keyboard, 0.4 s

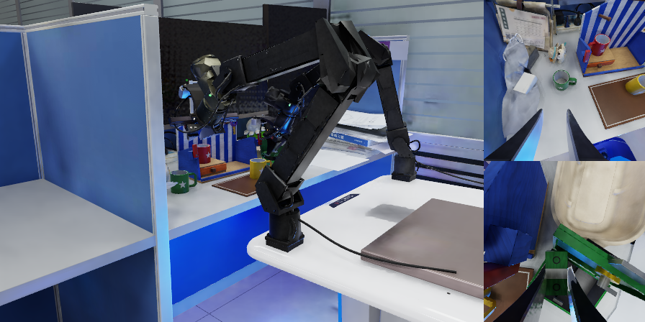R 100 310 1351, -34 91 23, 58 1 81, 25. L -115 190 981, -40 64 65, 85 1 52, 29. Camera 365, 0 25 97, 100 0 0

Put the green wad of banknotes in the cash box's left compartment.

R> f1 x7
